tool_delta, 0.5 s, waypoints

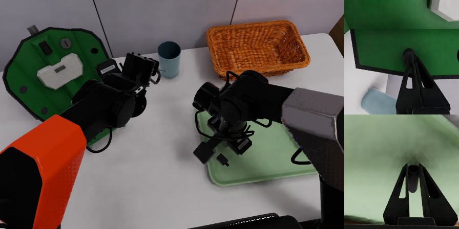R 150 645 232, 1 100 -1, -66 1 75, 13. L -170 529 372, -51 52 69, -26 -85 46, 0. Camera 674, 0 90 44, 100 0 0

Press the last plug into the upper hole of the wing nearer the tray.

R500501482499500500491 L499498509501500500500
